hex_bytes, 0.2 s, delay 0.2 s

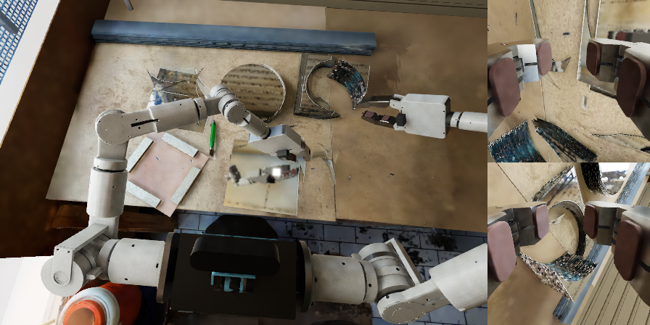R 492 889 518, -59 64 49, -47 -77 43, 51. L 250 998 345, 61 79 -5, -78 61 9, 51. Camera 1088, 1 95 31, 100 -1 0

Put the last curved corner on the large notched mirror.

80080080080080080080A7BD83985982D810804806
